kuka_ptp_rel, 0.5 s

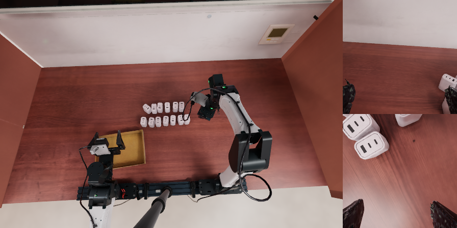R joints 3 104 80 -59 -11 -58, 361 -196 120, 10 20 -97, 89 -47 0, 68. L joints -2 0 1 -7 -5 -2, 243 253 187, 99 5 -10, 5 -100 2, 93. Camera 49 -18 915, 36 -2 -93, -5 -100 0

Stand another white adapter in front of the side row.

R: PTP_REL {A1 6.81, A2 5.56, A3 0.71, A4 2.08, A5 -0.83, A6 -12.20}
R: GRIP(70.9)
